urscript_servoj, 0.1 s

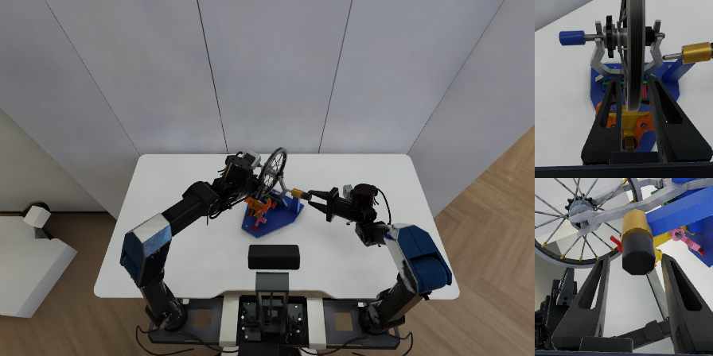R joints 15 97 -34 -41 42 92, 330 -127 159, 50 81 -29, -38 -9 -92, 41. L joints -43 102 -95 29 9 -7, 342 48 251, 68 -42 -60, -53 -85 0, 23. Camera -139 4 951, 57 2 -82, 2 -100 -1
servoj([0.2618, 1.6937, -0.5954, -0.7146, 0.7291, 1.6056]) # right
rq_move(147) # right
servoj([-0.7468, 1.7847, -1.6498, 0.5018, 0.1502, -0.1226]) # left
rq_move(194) # left

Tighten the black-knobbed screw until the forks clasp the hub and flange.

servoj([0.2378, 1.6680, -0.5900, -0.6780, 0.7559, 1.5903]) # right
rq_move(145) # right
rq_move(188) # left
